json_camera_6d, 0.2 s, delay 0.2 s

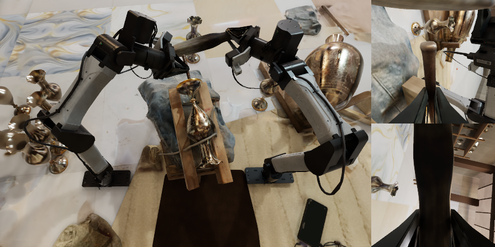R 149 -296 668, -74 -55 40, -22 -37 -91, 34. L -4 -177 640, 81 8 58, 57 -35 -74, 10. Camera 886, -1 -47 -88
{"right": {"position": [0.149, -0.296, 0.668], "rotation": [-0.642, 0.752, -0.150, -0.215, -0.365, -0.906], "gripper": 0.034}, "left": {"position": [-0.004, -0.177, 0.640], "rotation": [-0.146, -0.933, 0.329, 0.572, -0.351, -0.741], "gripper": 0.010}}

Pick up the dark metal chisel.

{"right": {"position": [0.158, -0.270, 0.638], "rotation": [-0.641, 0.757, -0.126, -0.200, -0.324, -0.925], "gripper": 0.000}, "left": {"position": [-0.004, -0.176, 0.638], "rotation": [-0.148, -0.932, 0.330, 0.569, -0.353, -0.743], "gripper": 0.000}}
